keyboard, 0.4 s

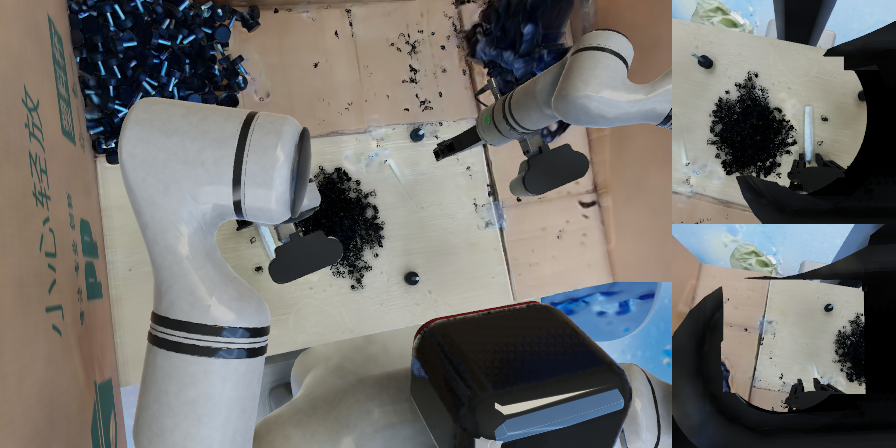R 372 749 203, 0 100 -1, -93 0 -37, 25. L 78 845 97, 1 100 0, -92 1 -38, 26. Camera 857, 24 97 10, 97 -24 0

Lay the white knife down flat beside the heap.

L> f1 x10
